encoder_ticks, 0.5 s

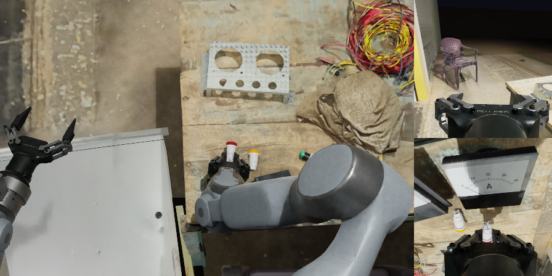R joints 28 70 -122 99 -37 -30 -35, 539 -179 39, 63 -1 -78, 3 100 1, 17. L joints 85 -77 -34 -117 -12 26 6, 539 210 210, 95 -17 -26, -18 -98 1, 102. Camera 142 -161 1227, 34 3 -94, 10 -100 0
2368,2847,657,3178,1629,1710,1652,17,3012,1167,1666,716,1910,2347,2113,102

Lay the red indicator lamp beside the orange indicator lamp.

2301,2806,684,3159,1512,1702,1627,0,3012,1167,1666,716,1910,2347,2113,102
